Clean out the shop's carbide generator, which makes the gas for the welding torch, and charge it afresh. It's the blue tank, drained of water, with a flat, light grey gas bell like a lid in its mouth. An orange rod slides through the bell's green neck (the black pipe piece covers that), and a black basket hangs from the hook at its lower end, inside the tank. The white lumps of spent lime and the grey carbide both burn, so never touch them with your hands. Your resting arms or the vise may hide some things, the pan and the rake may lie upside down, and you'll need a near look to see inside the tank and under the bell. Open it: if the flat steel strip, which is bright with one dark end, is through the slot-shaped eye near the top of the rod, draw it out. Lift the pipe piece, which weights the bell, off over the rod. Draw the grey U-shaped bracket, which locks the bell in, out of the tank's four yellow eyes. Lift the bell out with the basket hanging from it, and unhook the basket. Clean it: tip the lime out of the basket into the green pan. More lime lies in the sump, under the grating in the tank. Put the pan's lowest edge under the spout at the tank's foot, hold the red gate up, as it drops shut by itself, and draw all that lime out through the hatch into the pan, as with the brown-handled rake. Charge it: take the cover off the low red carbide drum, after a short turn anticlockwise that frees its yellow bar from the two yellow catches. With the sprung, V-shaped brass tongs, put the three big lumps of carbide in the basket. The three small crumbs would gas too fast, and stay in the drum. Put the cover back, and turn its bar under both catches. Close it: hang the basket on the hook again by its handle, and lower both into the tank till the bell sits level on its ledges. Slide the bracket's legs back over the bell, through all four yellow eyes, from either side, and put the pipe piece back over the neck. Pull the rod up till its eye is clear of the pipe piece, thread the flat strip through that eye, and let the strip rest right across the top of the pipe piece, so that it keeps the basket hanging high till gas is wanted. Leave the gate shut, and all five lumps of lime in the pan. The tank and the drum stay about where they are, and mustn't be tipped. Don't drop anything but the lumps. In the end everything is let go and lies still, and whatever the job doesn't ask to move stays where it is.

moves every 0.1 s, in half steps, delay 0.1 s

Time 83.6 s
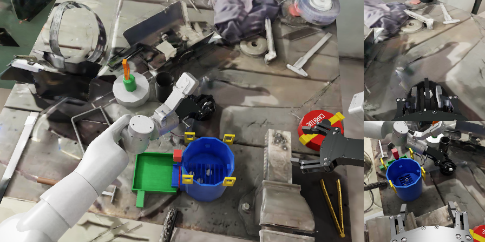C562 R560656315427557537545500589071e635654224 L517710375564542564571500430033e429668269

L502506502
hold
L502500500500500500467
L502498500500500500467
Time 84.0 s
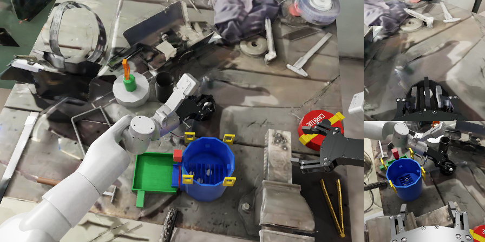C562 R560656315427557537545500589071e635654224 L517712375564543564571500430027e429668270

L502500500500500500480
L502500500500500498494
L502500500500500498494
L502500500500500500493
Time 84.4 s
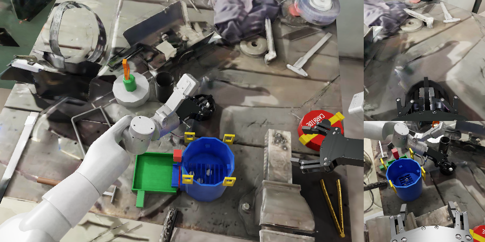C562 R560656315427557537545500589071e635654224 L517711375564542565571500430008e429668270

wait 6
L493458493500504500494
L486414486500506500493
L465420477504512497494
L451456464504518497493
